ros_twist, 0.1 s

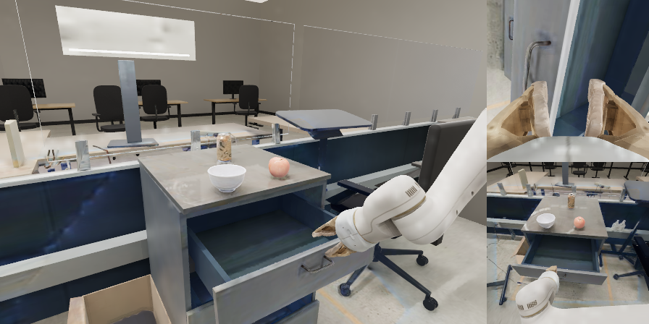R 416 66 -63, 72 -7 -69, 69 10 72, 45. Camera 51 634 350, 75 -60 -28, -62 -78 1

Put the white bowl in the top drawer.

twist: {linear: {x: 0.044, y: 0.002, z: 0.040}, angular: {x: -0.12, y: 0.06, z: 0.15}}
gripper: {position: 0.046}
